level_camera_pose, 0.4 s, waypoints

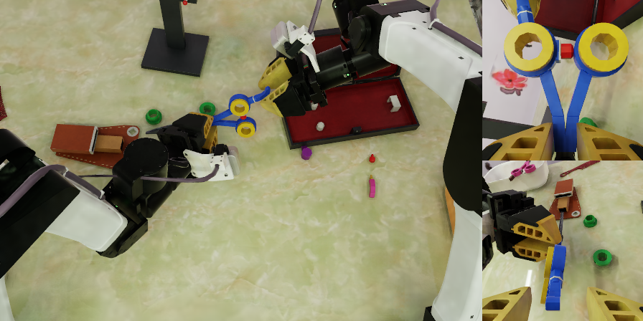R 63 577 391, -88 45 -14, -3 24 97, 39. L -32 631 360, 51 22 83, 26 88 -40, 16. Camera 707, 3 91 42, 100 -4 0
R516644348412545486497524597039 L492658340551522583526588460016

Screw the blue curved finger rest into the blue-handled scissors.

R516644347412545486497524597040 L492658340551522583526588460000
